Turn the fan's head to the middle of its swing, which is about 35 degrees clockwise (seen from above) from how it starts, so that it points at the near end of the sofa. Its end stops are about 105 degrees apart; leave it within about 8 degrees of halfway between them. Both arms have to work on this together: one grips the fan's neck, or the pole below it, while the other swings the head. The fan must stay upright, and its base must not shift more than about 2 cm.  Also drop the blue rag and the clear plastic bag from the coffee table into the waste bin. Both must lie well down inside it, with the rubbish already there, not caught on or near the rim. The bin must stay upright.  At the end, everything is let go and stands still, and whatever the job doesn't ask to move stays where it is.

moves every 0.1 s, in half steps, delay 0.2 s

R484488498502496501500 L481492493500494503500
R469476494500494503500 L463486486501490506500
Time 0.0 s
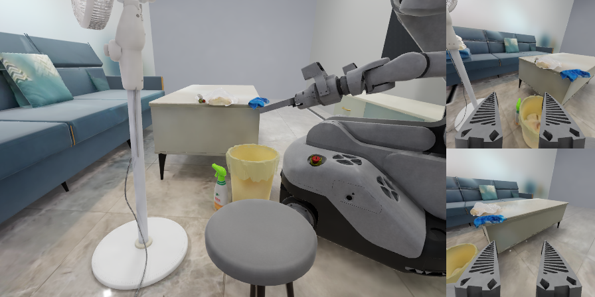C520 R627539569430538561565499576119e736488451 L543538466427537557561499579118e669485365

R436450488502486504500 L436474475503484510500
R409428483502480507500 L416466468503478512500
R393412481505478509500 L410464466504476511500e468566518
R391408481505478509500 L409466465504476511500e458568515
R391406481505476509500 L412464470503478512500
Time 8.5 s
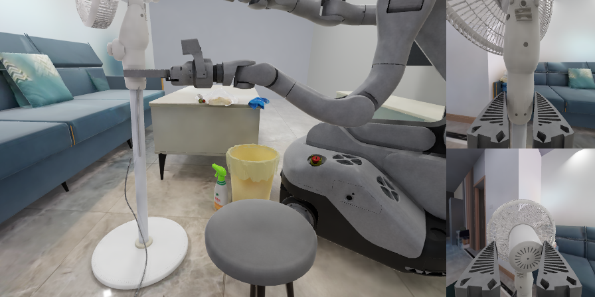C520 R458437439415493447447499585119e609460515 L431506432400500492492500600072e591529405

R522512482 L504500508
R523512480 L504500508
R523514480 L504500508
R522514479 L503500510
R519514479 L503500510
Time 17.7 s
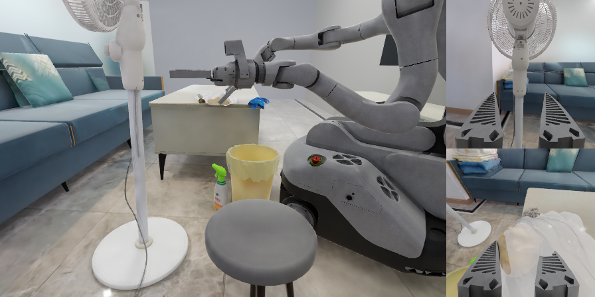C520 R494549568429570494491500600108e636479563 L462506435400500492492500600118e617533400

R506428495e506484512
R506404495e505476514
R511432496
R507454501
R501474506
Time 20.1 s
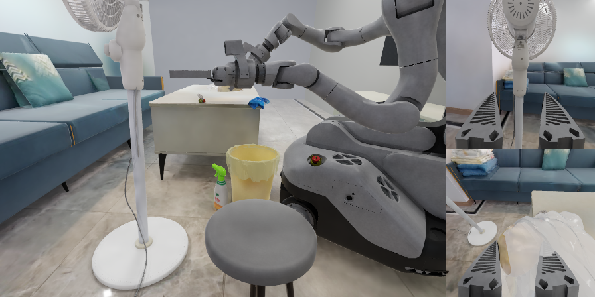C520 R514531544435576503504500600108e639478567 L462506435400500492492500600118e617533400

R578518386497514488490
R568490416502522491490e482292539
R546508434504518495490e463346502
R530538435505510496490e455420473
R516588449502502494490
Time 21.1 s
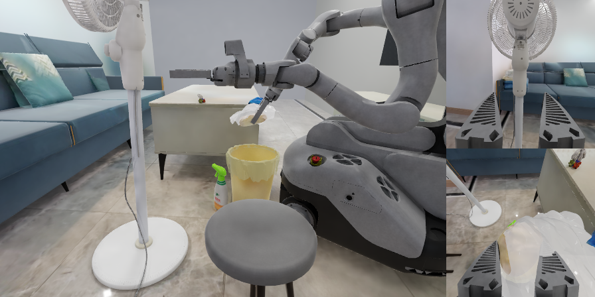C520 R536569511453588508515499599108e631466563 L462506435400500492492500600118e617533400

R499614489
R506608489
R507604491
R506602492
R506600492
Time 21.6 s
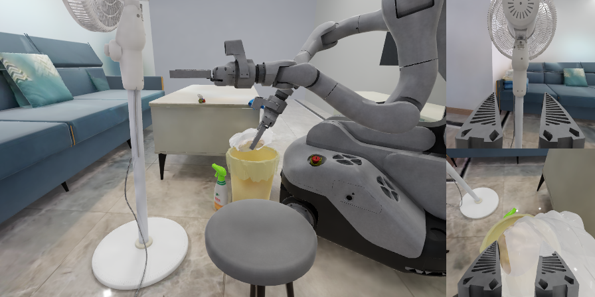C520 R535595510455589507514499599108e628479555 L462506435400500492492500600118e617533400

R506596492
R507572491
R507550491
R503524492498500499514
R504512495500500500513
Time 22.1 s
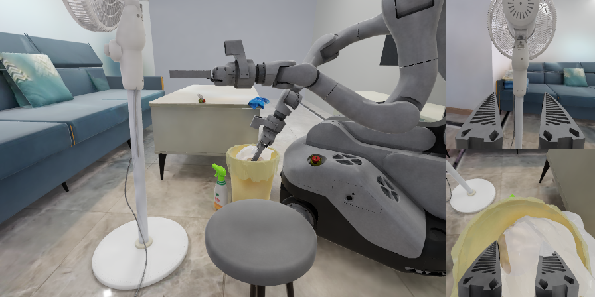C520 R535614510456589507514499599108e629490549 L462506435400500492492500600118e617533400

R504506495500500500512e506510499
R504504495
R507506498
R507506501
R507504501
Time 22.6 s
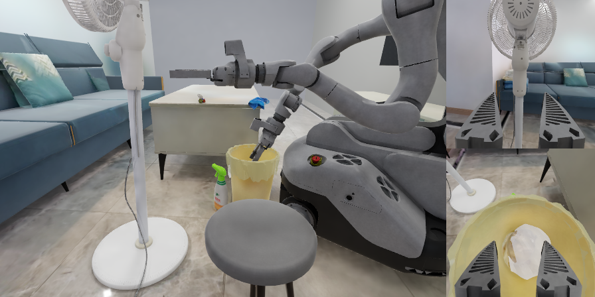C520 R535615509455589507515500599119e630493547 L462506435400500492492500600118e617533400

R504502501
R503502500
hold
hold
hold
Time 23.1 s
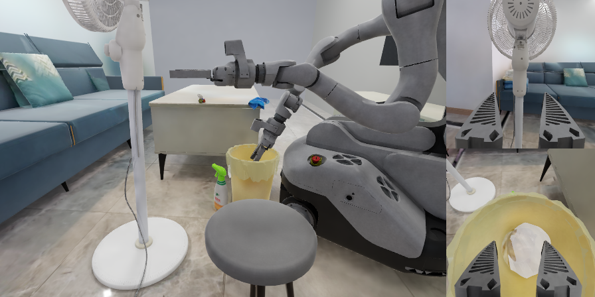C520 R536616509456589507514500599119e630492548 L462506435400500492492500600118e618532399

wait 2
R498480499 L506502515500508497500
R498460499 L514504528498514496500
R496416502 L527510554496524492500
R496384505 L538516578494536488500
R495366509 L544516590494540485500
R499362512 L546516591494542485500
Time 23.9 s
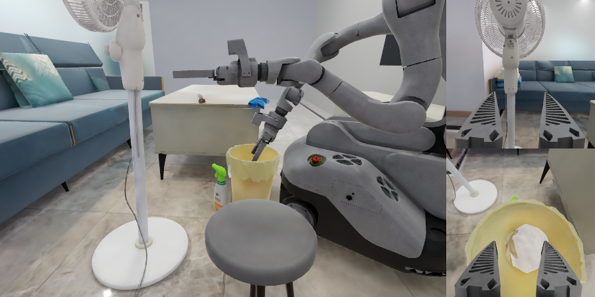C520 R536602508456590506514500599119e630485553 L467508446401506510510502599118e618531395

R539390525 L545514593493542487500
R578418540 L546516594493542487500
R606448549 L549514594493542487500
R612460554 L549510594493542487500
R616466552 L551508595494542488500
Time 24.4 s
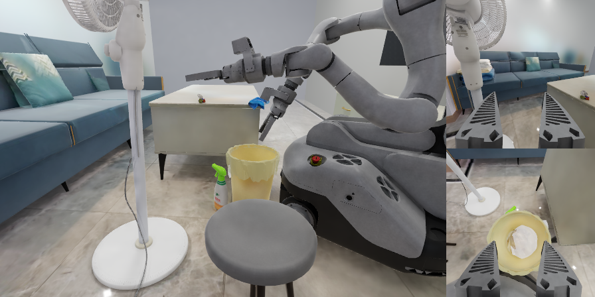C520 R551578513456590506513499599119e638469568 L479512471413520545546503589118e613527386

R616466552 L552508596494542488500
R612468561e614446552 L553514594491542488500
R605468571e628444543 L551516590489540489500
R583462589 L556516591485540491500
R577470603499506502500 L557516592482540494500
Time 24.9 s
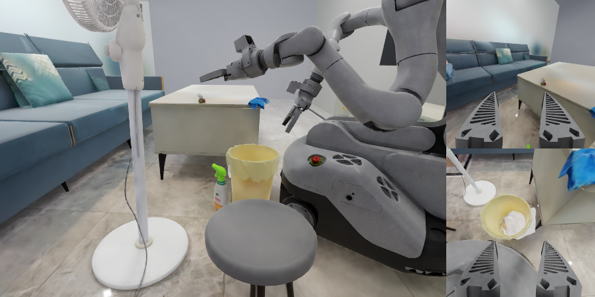C520 R581573526457590507513499599119e666461581 L494515496438532572576501565118e597522382

R561476618499510502500 L559514591481540495500e397442496
R549478626499510502500 L561514591480540497500e392432502
R541480633502510501500 L556512584480538500500
R537480635502510501500 L560508586481538498500
R531484620500510503500 L561506588482538497500
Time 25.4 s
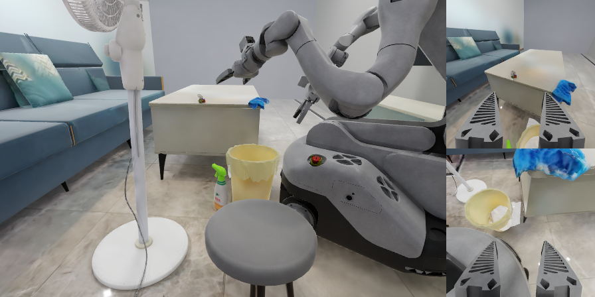C520 R599569553458590508517500598119e699456581 L513520521470547583595505532118e573509385

R528484608500508503500 L557502590482538497500e398410557
R519488573499506502500 L554498590483538499500e400400567
R512492547 L543490589484536501500
R504496521 L547484592486538499500
R502498507e498488503 L545480598487536500500
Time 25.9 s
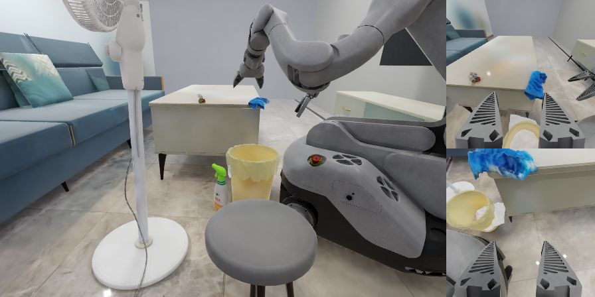C520 R606567576458590510522500598119e716459574 L537527546507564577599501490118e549489404

Re494482505 L539476591490532500500
R484484511 L536476584492528501500
R489490504 L522480560494520501500
R496498499 L511480541498512499500
L500490520
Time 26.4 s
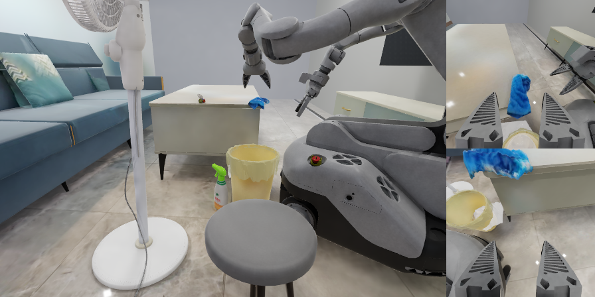C520 R606567576458590510522499598119e717458573 L548527562526571566594498466118e539475424

L495496509
L493500502e498490499
L492502501e497490498
L490498500
L493500499
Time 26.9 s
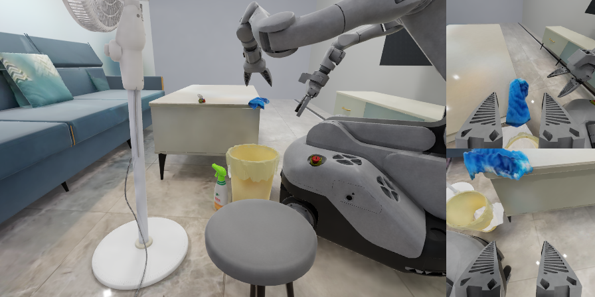C520 R606567576458590510522500597119e717458573 L549526565528571565593497463118e539471429

L496500499
L497504500
L500502500
hold
hold
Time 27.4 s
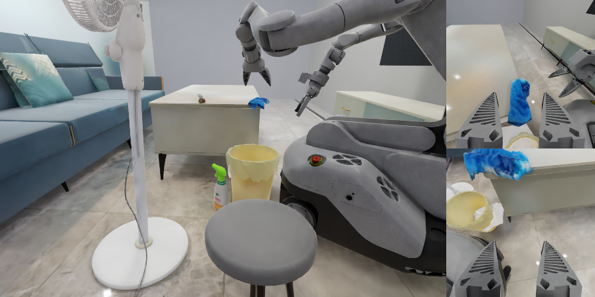C520 R606567576458590510522500597119e717458573 L548526565527571565593497464118e538471429

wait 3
L504516511
L508532519
L512558530499498502491
L513576538499496502491
L514566531500498500490
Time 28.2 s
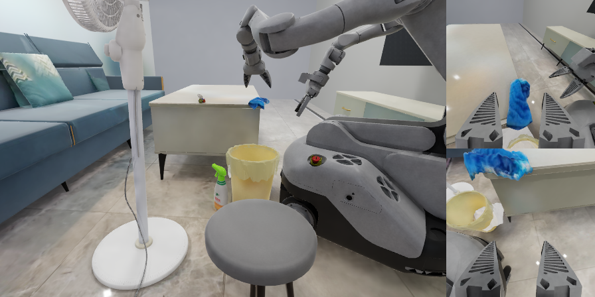C520 R606567576458590510522500597119e717458573 L549531569526571565593498465115e539473432

L511550521
L506542515498500499494
L504542511
L503536510500500500494
L501534508
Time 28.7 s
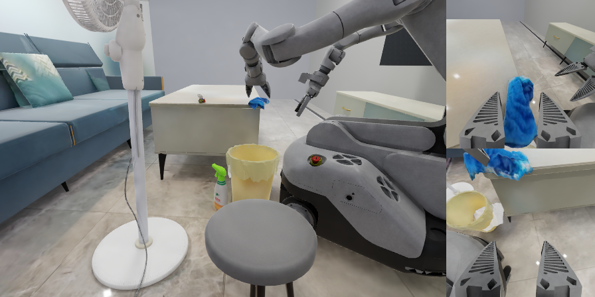C520 R606567576458590510522500597119e717458573 L552543574526571565594497465101e541478436

L499522504500498500460
L499510502500498500460
L498504499500500500460
L501502498500500500475
L498502499500500500476
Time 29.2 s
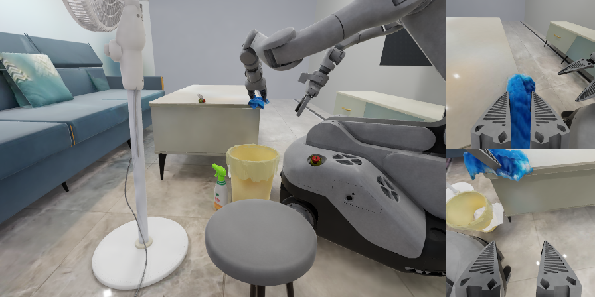C520 R606567576458590510522500597119e717458573 L552547575526571566594498465054e542480438

L498504499500500500476
L500504497497500500477
L500504497
L497504498
L498504499
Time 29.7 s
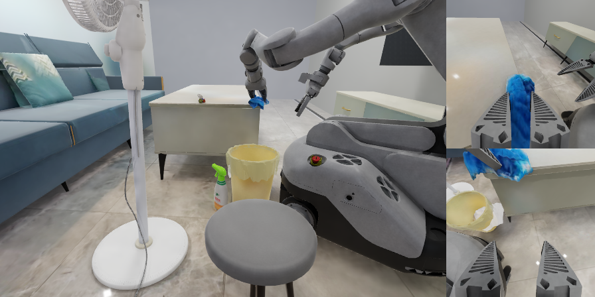C520 R606567576458590510522500597119e717458573 L553547576526571566594498465053e542480438

hold
L494488498
L491474498
L484444501
L483416502
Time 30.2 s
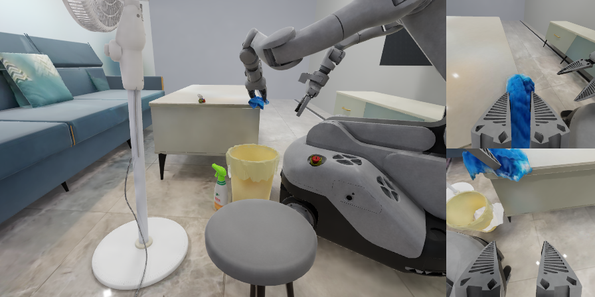C520 R606567576458590510522500597119e717458573 L552546575526572565594497465053e542478438

L482408504
L486412505
L492434504
L495454504
L499476502
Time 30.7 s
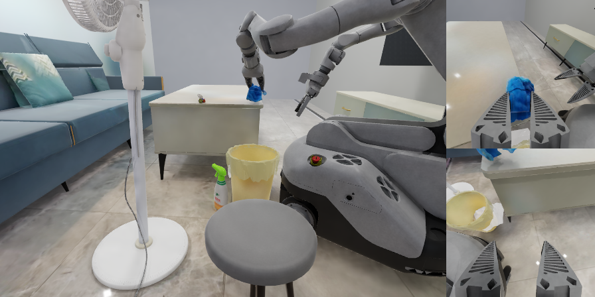C520 R606567576458590510522500597119e717458573 L548530575526572565594497465053e540471439

L500484503503500500481
L502490501503500500505
L506494502
L510492503
L509492505
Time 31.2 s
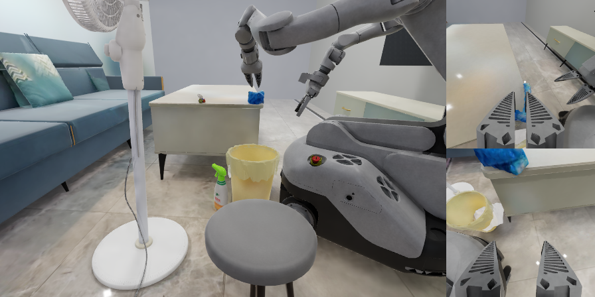C520 R606567576458590510522500597119e717458573 L546528574525571565594498466028e539469438

L506492505
L503494502
L502496501
hold
hold
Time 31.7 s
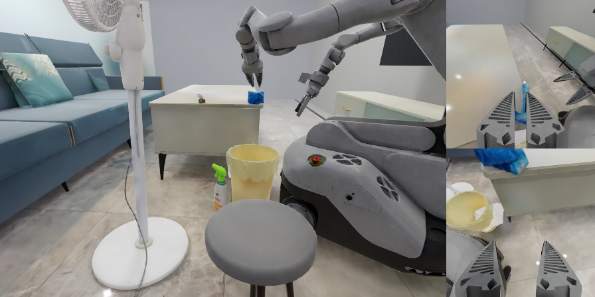C520 R606567576458590510522500597119e717458573 L547527575526571566594498465028e540468440

hold
L504500498492500504509
L505504496485502506509
L508508493470502512524
L505510491460500519520
L508496496461502521525
L507492498465502519517
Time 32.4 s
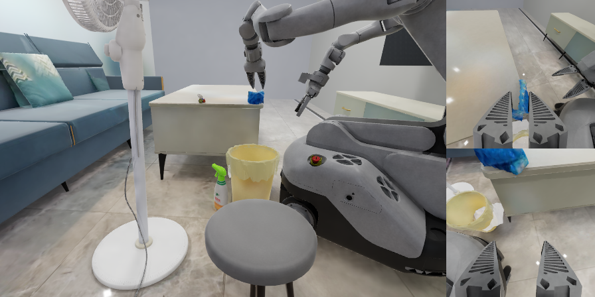C520 R606567576458590510522500597119e717458573 L551530572521584550593498464052e542459449

L502490501476500514514
L499488504484498511508e540438549
L494496501492498504505e523464526
L489490504
L491500498
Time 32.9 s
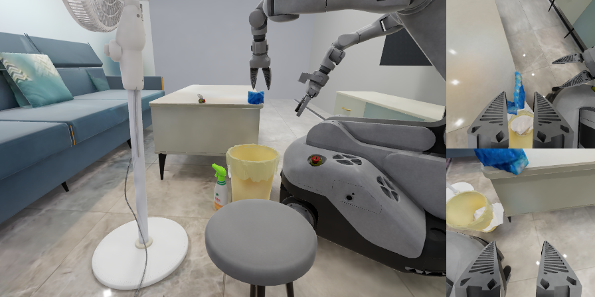C520 R606567576458590510522500597119e717458573 L553530572513594532593500462073e551442466

L492504497
L494504498
L494504498
hold
hold
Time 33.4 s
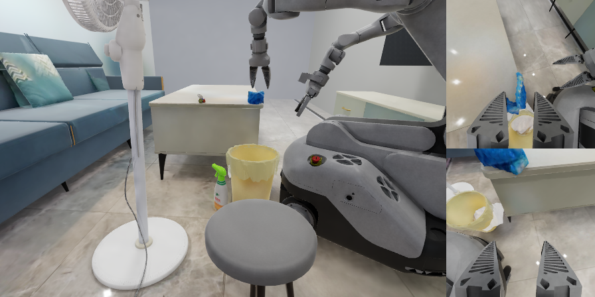C520 R606567576458590510522500597119e717458573 L552530572513594532593500463073e551441467

hold
L504520505
L506540512
L509556515500500500495
L511560516500500500495
L511554516500500500492
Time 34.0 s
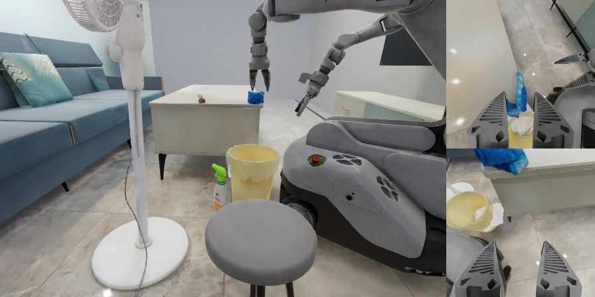C520 R606567576458590510522500597119e717458573 L553536573513594532593500463072e552444468

L509546515
L506538512500500500495
L504534508e510506510
L502520504500500500460e505498506
L499500504502500501460
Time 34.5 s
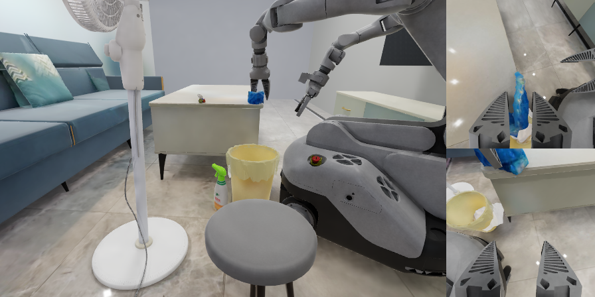C520 R606567576458590510522500597119e717458573 L555548576513594531593500463062e554450472

L499496504502500501464
L503498502500500500487
L506498502500500500493
L503498500500500500495
L502498501500500500495
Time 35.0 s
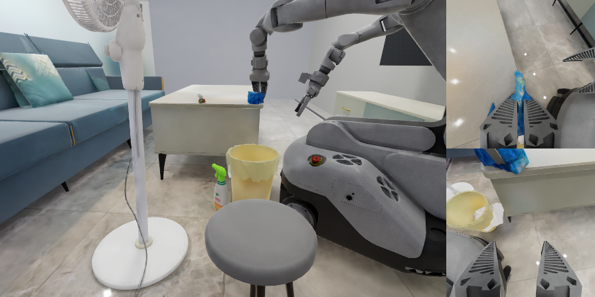C520 R606567576458590510522500597119e717458573 L554548577512594531593500463012e555449472

L504498501500502500495
L504498501
hold
hold
hold
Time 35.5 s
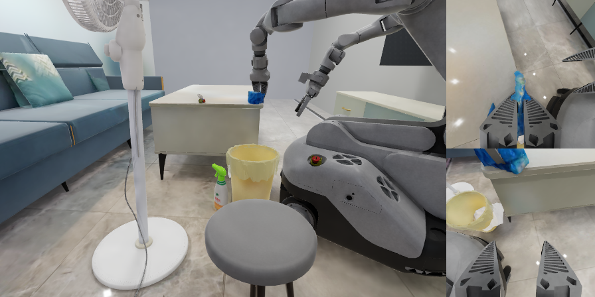C520 R606567576458590510522500597119e717458573 L555548577512594531593500463012e555448472

L497486500
L494470501
L487450500
L483440499
L478436498
L478436498
L483450499
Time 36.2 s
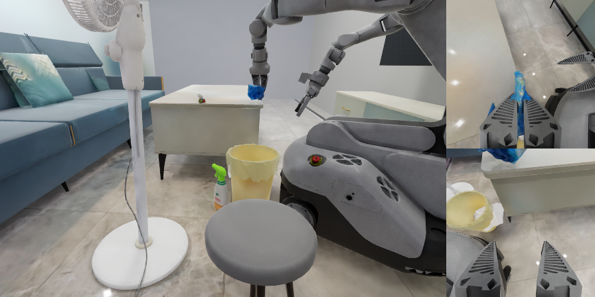C520 R606567576458590510522500597119e717458573 L553536577513594531592500462012e555443472

L486466499
L488484499
L491494498
L493500499
L494500498
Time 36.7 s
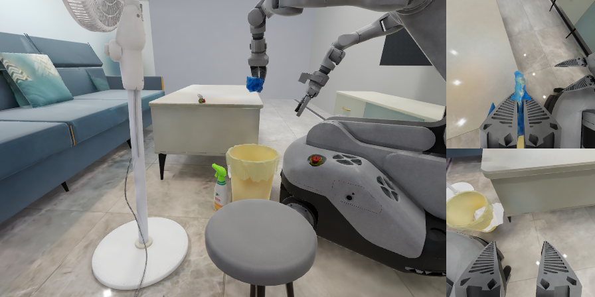C520 R606567576458590510522500597119e717458573 L552529576513594531592500462012e556437471

L494500498
L496500499
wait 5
L495502481500496500490
L491502460
L490508414500492497490
L483510381501488498490
L476518358498484499490
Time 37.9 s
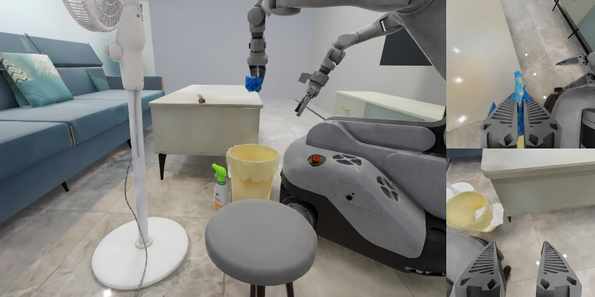C520 R606567576458590510522500597119e717458573 L549528569511594533594501466012e550437462

L467510356499484502490e457466363
L462506357499482504490e468472359
L462506359502482504490
L472540372502484501490
L483572381500484500490
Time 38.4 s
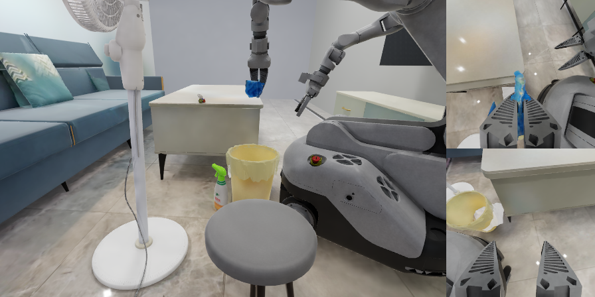C520 R606567576458590510522500597119e717458573 L544531535507594533598500480012e539438433

L503608411498486499490e501536420
L511626440498490499490e501540450
L516628469501494498490
L522636479501494498490
L528638484500494497490
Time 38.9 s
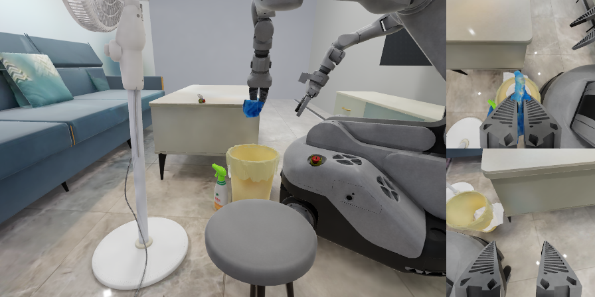C520 R606567576458590510522500597119e717458573 L541556516502594534600501491012e537447414

L527634485
L519624492
L514616495
L511614499
L511614499
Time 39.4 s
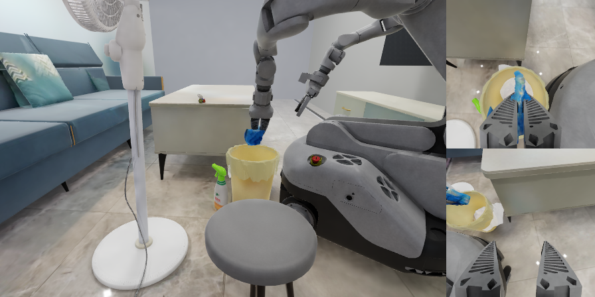C520 R606567576458590510522500597119e717458573 L543587514501594534600501494012e538463415

L511608499e512572517
L511604499e515572517
L519584492
L516556495
L507524501501498498540
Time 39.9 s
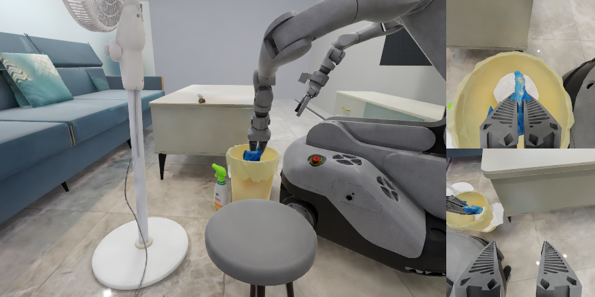C520 R606567576458590510522500597119e717458573 L544612513502594533600500494012e539475420

L506510499500498500540
L504502501500500500538
L507502501501500498514
L506502499501500498506
L506502499
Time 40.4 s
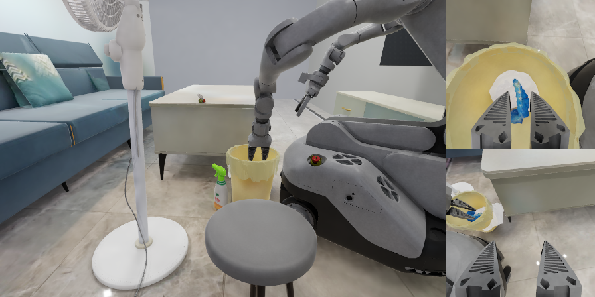C520 R606567576458590510522500597119e717458573 L544615513501594534600501495057e540479422

L504500501
L503500502
L503498502
hold
hold
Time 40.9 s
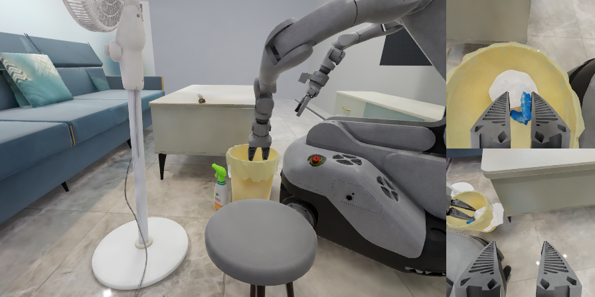C520 R606567576458590510522500597119e717458573 L544615513502594534600500495057e540479421

hold
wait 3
L501478496
L499458492
L495412481
L492378474
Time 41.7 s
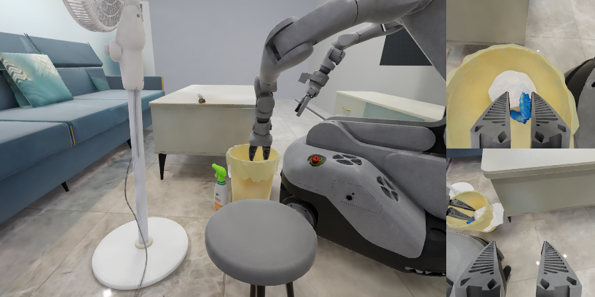C520 R606567576458590510522500597119e717458573 L545611513502594534600500494057e540475418

L488360470
L487358467e505436435
L488370470e508446443
L495394464
L496426476
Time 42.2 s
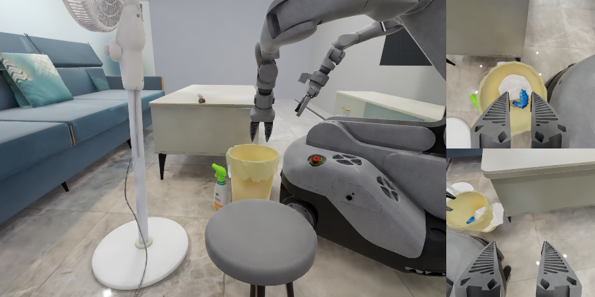C520 R606567576458590510522500597119e717458573 L545579507502594535600500495057e539462406

L491450488
L496476492
L497490498
hold
hold
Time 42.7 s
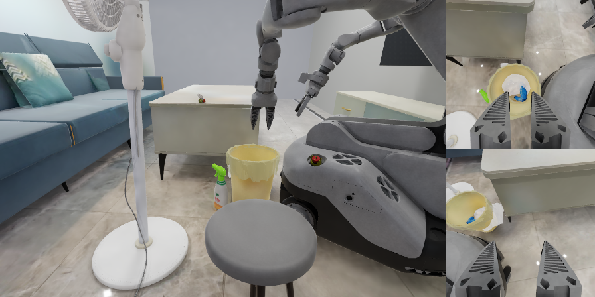C520 R606567576458590510522500597119e717458573 L544568504502594534600500495057e541456400

hold
hold
hold
hold
hold
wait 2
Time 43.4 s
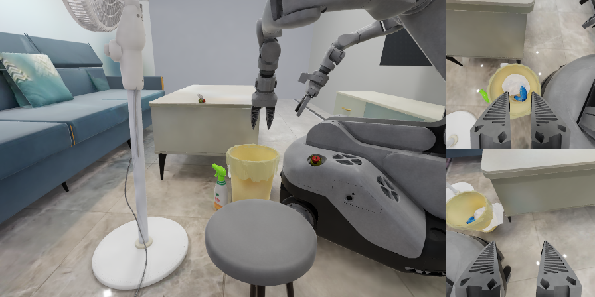C520 R606567576458590510522500597119e717458573 L544567504502594534600500495057e541456400

hold
hold
hold
hold
